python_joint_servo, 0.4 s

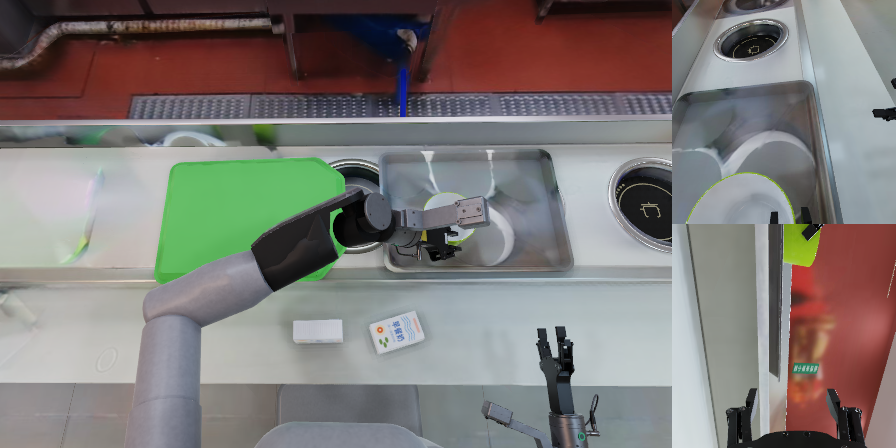R joints -69 15 26 -116 -65 -12 -43, 246 -388 132, 99 -3 11, -11 1 99, 69. L joints -70 10 74 -85 -40 46 -33, 423 -214 179, 10 -72 -69, -99 0 -14, 23. Camera 140 9 949, 39 1 -92, -2 -100 -2
right.servo_j([-1.211, 0.267, 0.445, -2.025, -1.129, -0.216, -0.744])
right.gripper.move(0.069)
left.servo_j([-1.223, 0.181, 1.294, -1.482, -0.694, 0.802, -0.568])
left.gripper.move(0.023)

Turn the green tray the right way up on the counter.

right.gripper.move(0.070)
left.servo_j([-1.230, 0.199, 1.276, -1.508, -0.697, 0.824, -0.580])
left.gripper.move(0.024)
